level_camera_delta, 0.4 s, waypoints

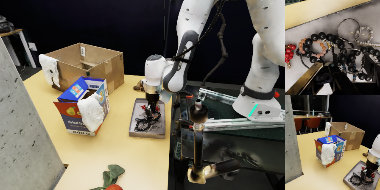R 52 617 689, 0 100 -1, -38 -1 -92, 47. Camera 683, 0 57 82, 100 0 0

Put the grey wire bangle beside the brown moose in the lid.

R511512477500502499460
